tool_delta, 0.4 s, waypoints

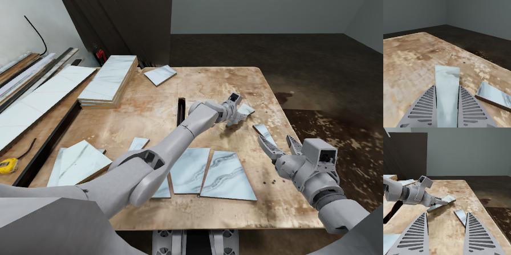R 287 428 325, 2 37 93, 100 0 -1, 90. L 263 576 606, 58 56 59, 72 -1 -70, 52. Base. Head 0 48. Camera 635, 0 75 66, 100 0 0

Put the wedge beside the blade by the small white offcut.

R500500500500500500501 L497531532497500502460 E500499
